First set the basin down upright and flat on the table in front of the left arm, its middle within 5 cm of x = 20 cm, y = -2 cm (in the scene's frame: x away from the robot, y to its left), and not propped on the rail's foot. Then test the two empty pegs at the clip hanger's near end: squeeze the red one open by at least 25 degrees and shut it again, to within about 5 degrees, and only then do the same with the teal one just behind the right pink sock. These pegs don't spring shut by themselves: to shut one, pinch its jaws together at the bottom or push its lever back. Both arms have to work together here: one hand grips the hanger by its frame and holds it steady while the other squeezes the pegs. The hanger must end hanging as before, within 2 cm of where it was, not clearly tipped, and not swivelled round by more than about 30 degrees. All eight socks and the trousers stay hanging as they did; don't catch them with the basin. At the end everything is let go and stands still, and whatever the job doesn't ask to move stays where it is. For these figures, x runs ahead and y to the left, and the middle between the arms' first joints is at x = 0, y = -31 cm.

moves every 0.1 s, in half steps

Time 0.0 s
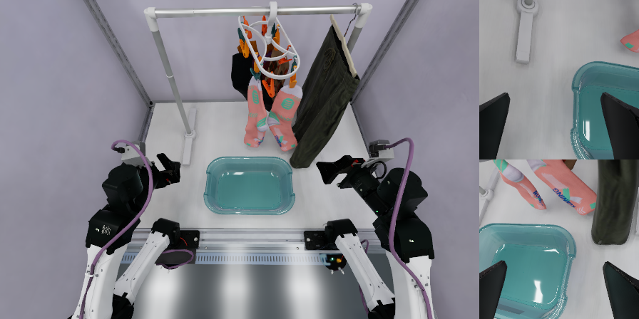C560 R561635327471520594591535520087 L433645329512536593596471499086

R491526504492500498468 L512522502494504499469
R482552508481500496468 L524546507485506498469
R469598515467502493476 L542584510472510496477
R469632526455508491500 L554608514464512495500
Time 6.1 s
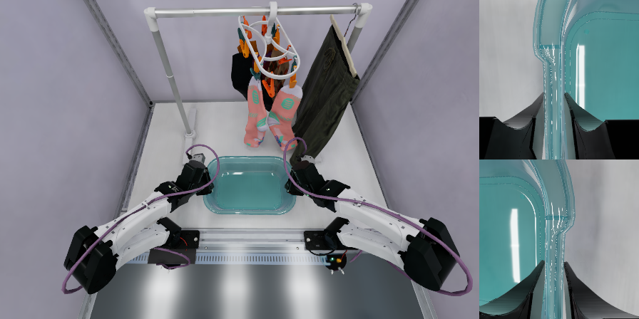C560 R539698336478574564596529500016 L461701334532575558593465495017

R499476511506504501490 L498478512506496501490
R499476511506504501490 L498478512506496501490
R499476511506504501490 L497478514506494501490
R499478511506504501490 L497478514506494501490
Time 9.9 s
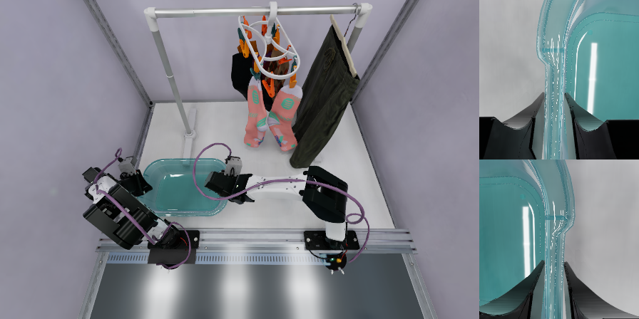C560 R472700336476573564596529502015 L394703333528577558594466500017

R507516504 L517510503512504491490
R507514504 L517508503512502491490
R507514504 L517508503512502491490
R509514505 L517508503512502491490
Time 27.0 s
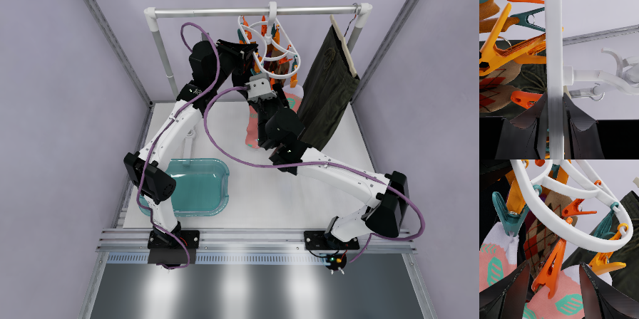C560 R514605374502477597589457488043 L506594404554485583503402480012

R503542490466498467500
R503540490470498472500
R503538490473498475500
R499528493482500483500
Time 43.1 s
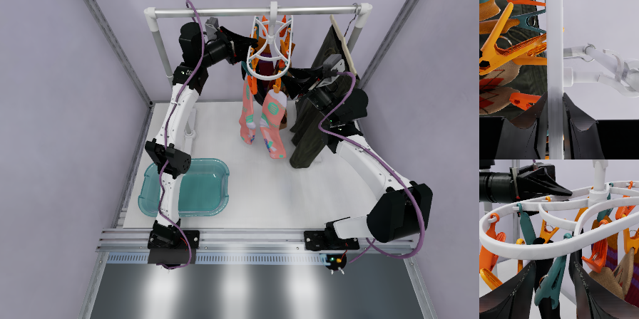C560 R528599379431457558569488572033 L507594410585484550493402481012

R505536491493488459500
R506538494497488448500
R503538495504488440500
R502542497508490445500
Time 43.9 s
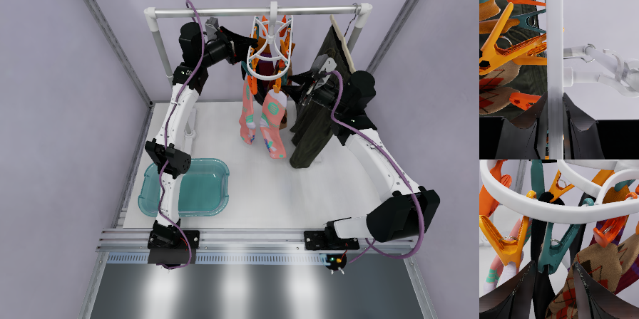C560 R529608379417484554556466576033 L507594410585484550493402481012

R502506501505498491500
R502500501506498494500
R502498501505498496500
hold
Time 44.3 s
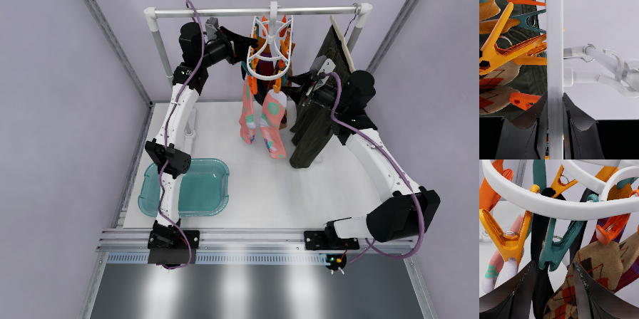C560 R529609379417485553555464575033 L507594410585484550493402481012

hold
hold
R498504503
R498504503
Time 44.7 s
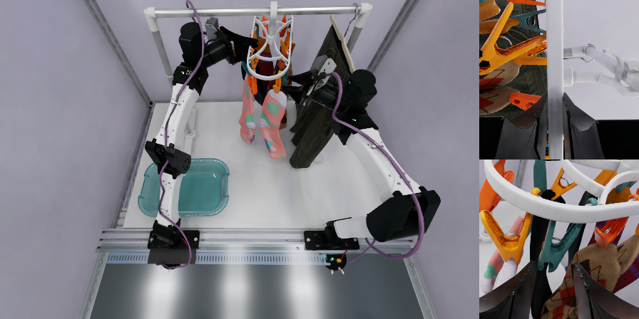C560 R529608379416485553554463575033 L507594410585484550493402481012

R498504503
hold
hold
hold
R497500498500500500492
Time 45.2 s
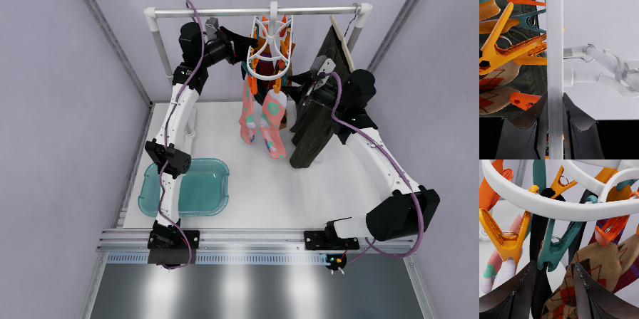C560 R529609379416486553554463576033 L507594410585484550493402481012

R492502498500500500492
R492502498500500500477
R496502500500500500483
R498500499502502501488
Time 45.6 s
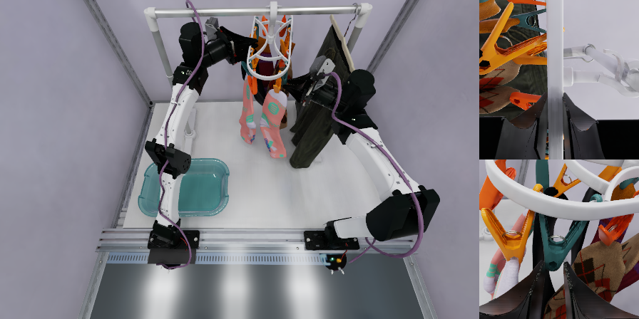C560 R529609379416486552553463576016 L507594410585484550493402481012

R499498502502502501494
R499498502502502501494
R499498502502502501494
R501502503
R501504503
R501504503502502501514
R501504503502502501510
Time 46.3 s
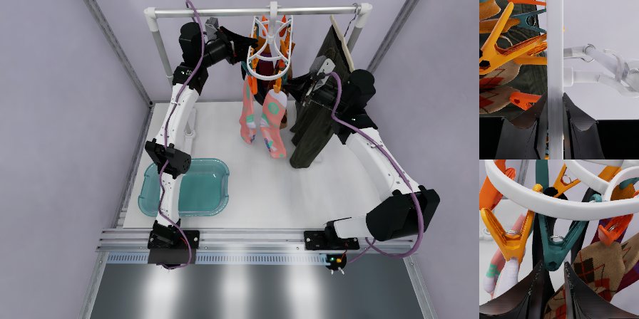C560 R529609379416486553554463576022 L507594410585484550493402482012

R501504503502502501508
R500508500
R498508499
R498510499
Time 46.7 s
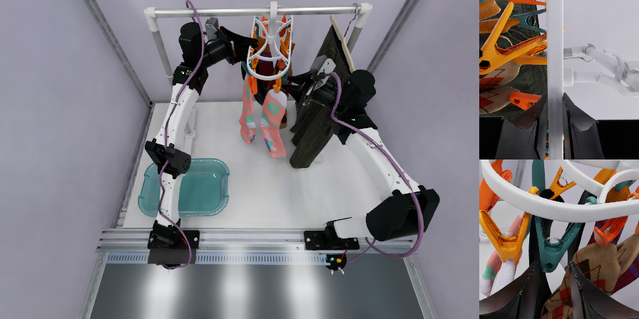C560 R529609379417485553554462575026 L507594410585484550493402482012

R510508490
R520502481
R531486469498502512500
R538464457496504523500
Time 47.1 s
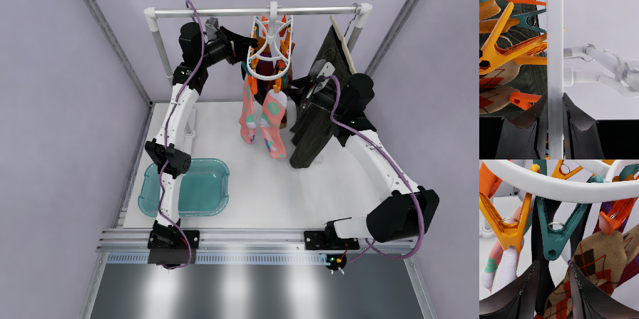C560 R531612378417486554556465576026 L507594410585484550493402482012

R532458460499504522500
R519458470502500517500
R508470482501500510500
R507486492498500508500
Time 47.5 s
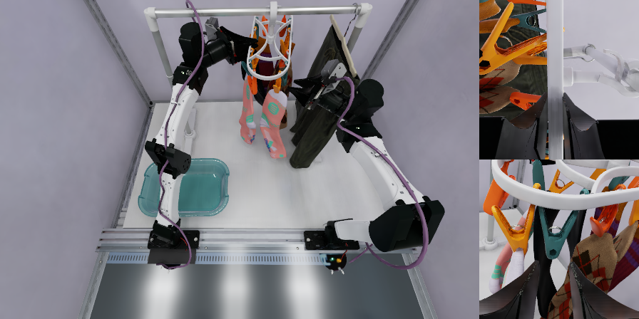C560 R533607375419479555559468574026 L507594410585484550493402482012

R507494495495500504500
R507494495
R507494495
R504492493
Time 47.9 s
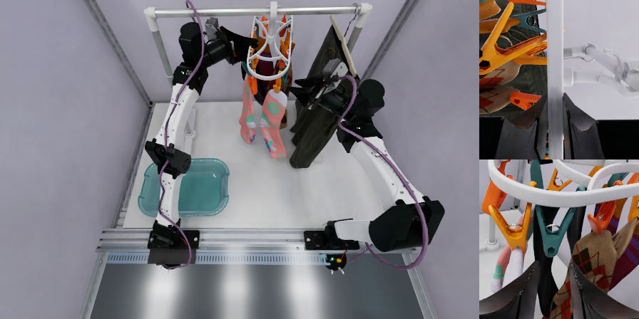C560 R534607375420479556559470575026 L507594410585484550493402482012

R501494494
R500496496
hold
hold
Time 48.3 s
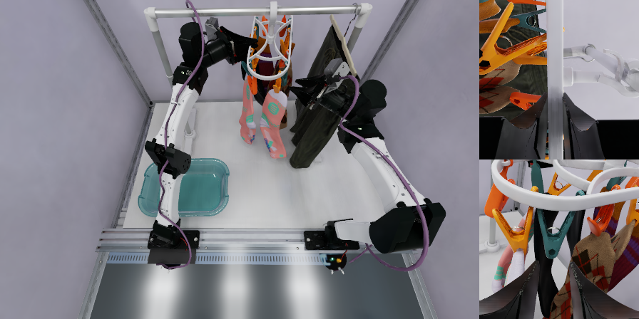C560 R534606374420478556560470575026 L507594410585484550493402482012

hold
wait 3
R502500488498504503500
R508498474497510510500
R516496452493518517500 L499500497500494500490
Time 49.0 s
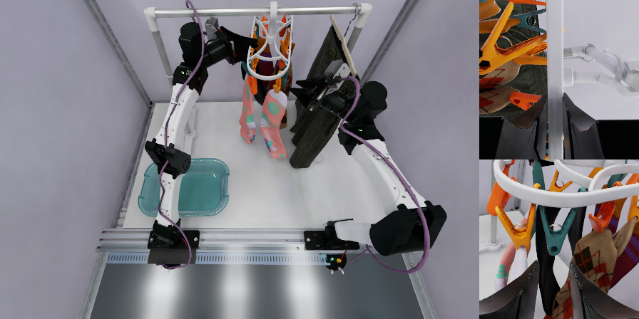C560 R535606372421478557561472574026 L507594410585484550493402481012

R523490435491526525500 L498500495500488500490
R526486430490530529500 L496500491500478500490
R524486429487532532500 L495500488499472502490
R525496436484534532500 L498500487499466502490
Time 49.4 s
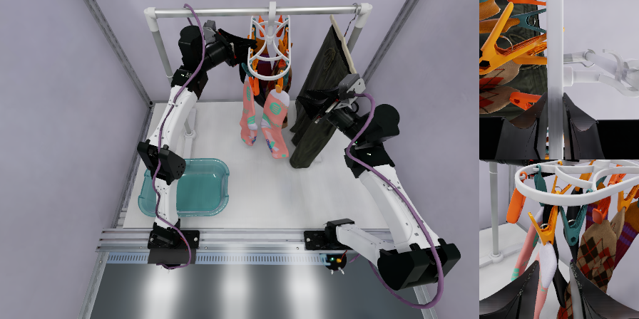C560 R538602359431470566572480566026 L506594409581485557494402482012

R530506443480536532500 L498500487502462501490
R528514458479534529540 L499500486503460502490
R527518472479530525540 L497500485503458502490
R521522496481524517534 L497500485504460505490
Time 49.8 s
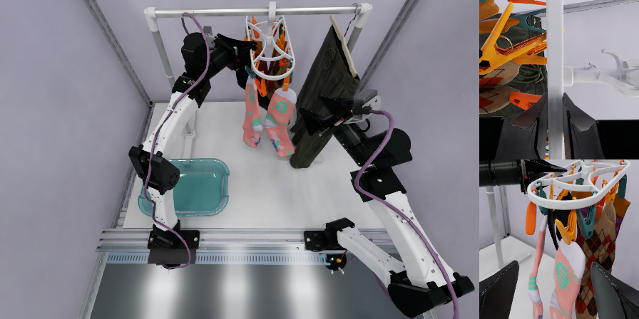C560 R541598348444464575581493558065 L506594406569485570497402482012

R515526511485516510506 L498500483504460505490
R506530522486512504500 L498500483504464505490
R501528519490506501500 L497500485504468505490
R498522515493504501500 L494500490502476505490
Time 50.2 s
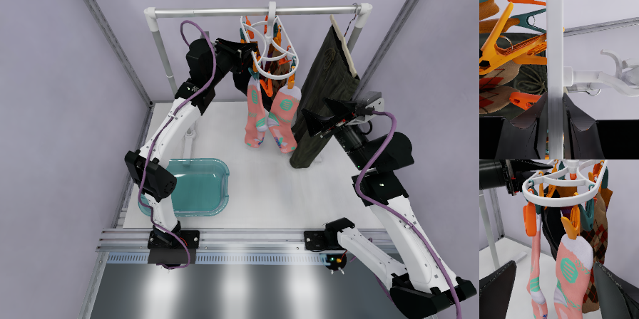C560 R543599348449465579585497553069 L506594405558485580500402481012

R495518513495502502500 L498500492502484505490
R494516510 L500500491502490505490
R493510508 L501502489501494503490
R498502503 L501500489501494503540
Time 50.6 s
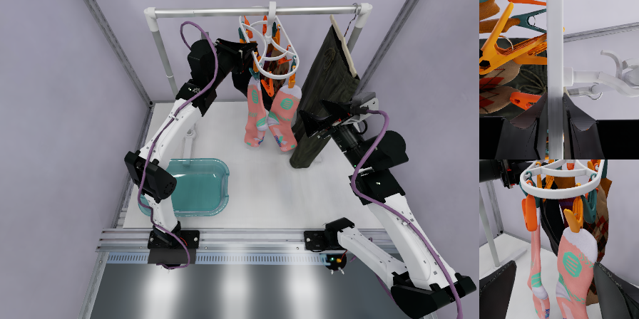C560 R542602350450468580585499552069 L506594405556485582502402480014

R501494498 L501502489501494503540
R502492497 L499500490501496503540
R502492497 L497476485505500498522
R502492497 L499462481509502496518
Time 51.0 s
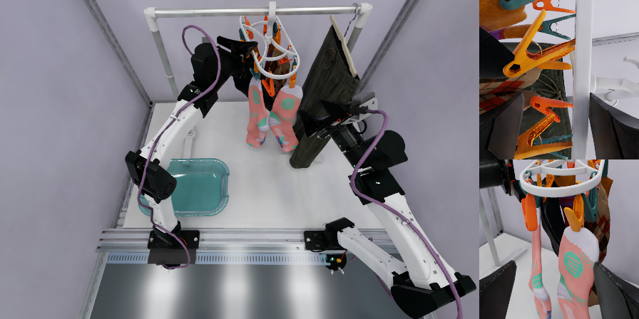C560 R542602350450468581585499552069 L505600406553491584507401485064

R500492496 L500460479510504494511
R500492496 L501460482510504494500
R499494497 L502468485508504493500
L502478492507502495500
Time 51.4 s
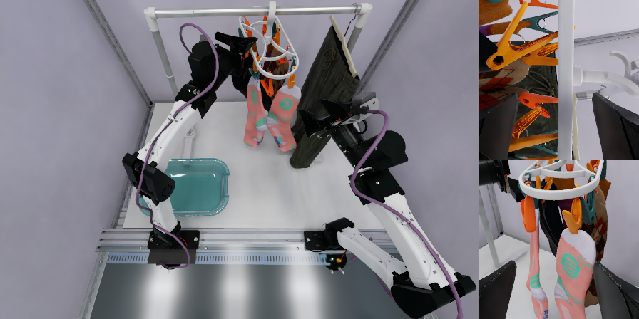C560 R542602350450467580585499552069 L505596404553488584506402482070

L503486499505502496500
L503494502
hold
L496500491
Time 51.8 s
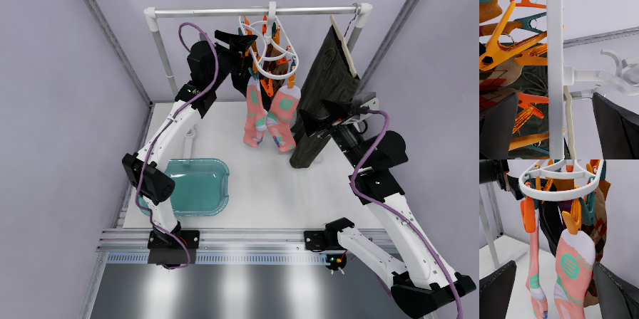C560 R542602350450467580585499552069 L505594404553485584504402480070

L489502482
L479504465
L470502448
L456498427
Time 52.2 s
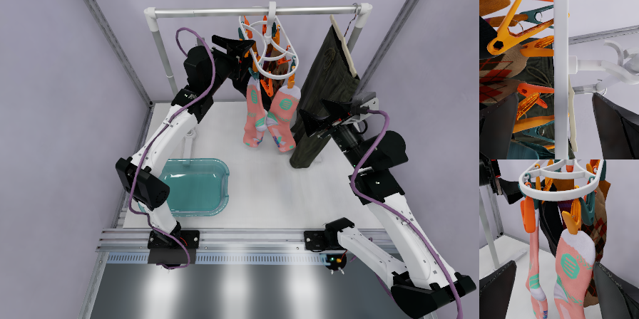C560 R542602350450467580585499552069 L502596399553487584505402481070

L446498412
L450502419
L458504432
L479506465
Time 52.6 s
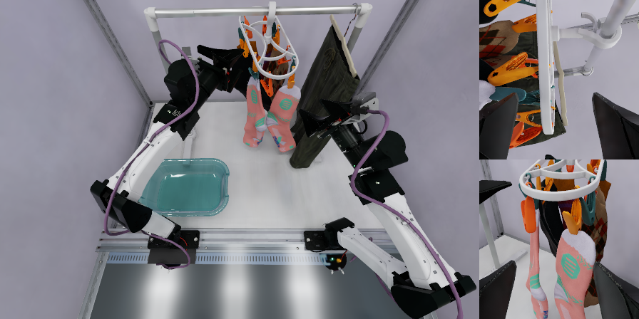C560 R542602350450467580585499553069 L494592384553483583503403478070

L493520492
L503530511494502503500
L505536516491502504500
L506534515492500502500
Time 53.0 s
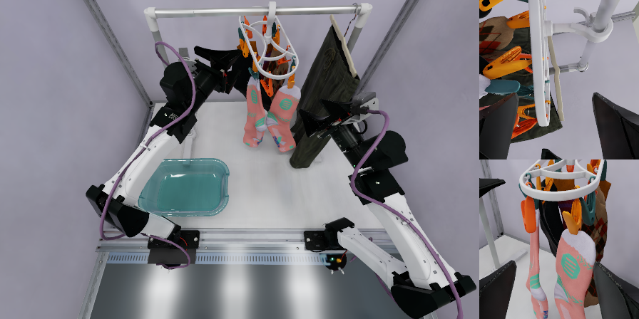C560 R542602350450467580585499553069 L494592382554482582503403477070

L503532515492500502500
L503530515492500502500
L502520513495500502500
L500514512
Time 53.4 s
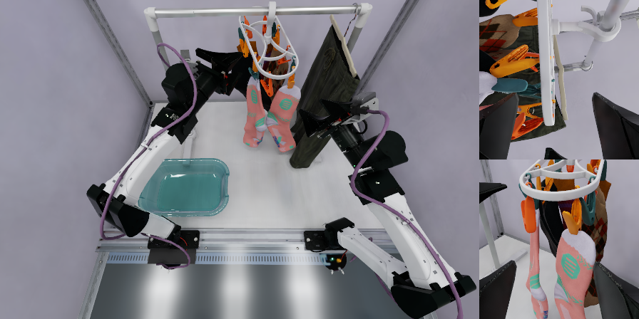C560 R542602350450467580585499553069 L494594383554484582503402478070

L500514512
L500510509
L500504504
hold
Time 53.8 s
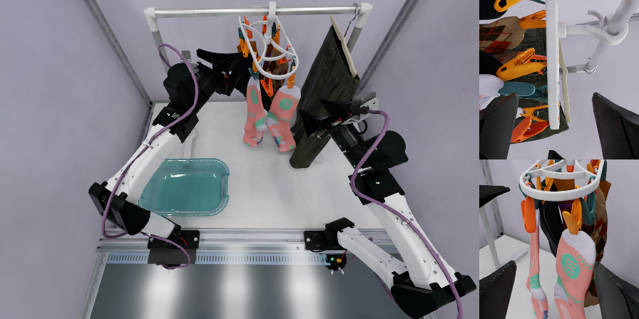C560 R542602350450467580585499553069 L494595384554485583503402480070

hold
hold
hold
hold
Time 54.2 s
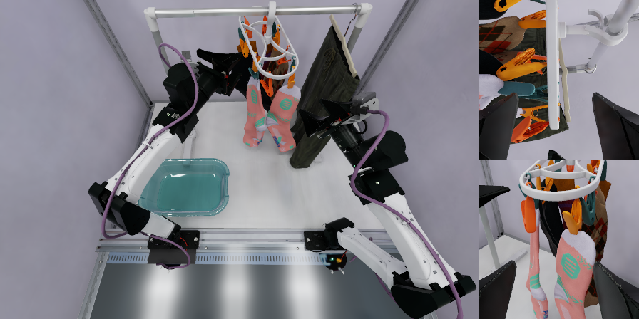C560 R542602350450467580585499553069 L494595384554485583503402480070

hold
hold
hold
hold
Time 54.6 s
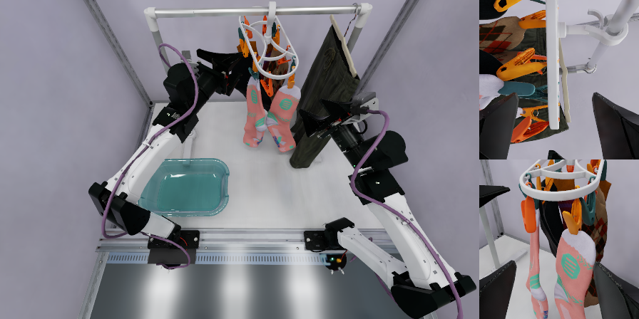C560 R542602350450467580585499553069 L494595384554485583503402480070

hold
hold
hold
hold
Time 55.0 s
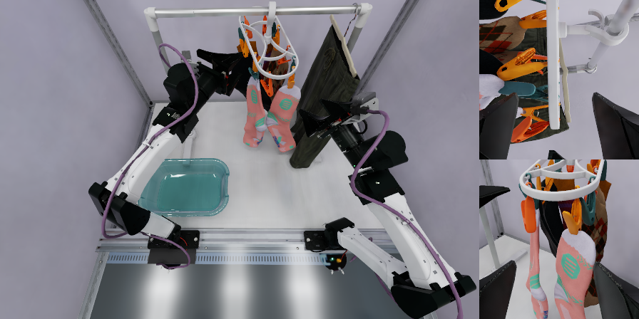C560 R542602350450467580585499553069 L494595384554485583503402480070

done
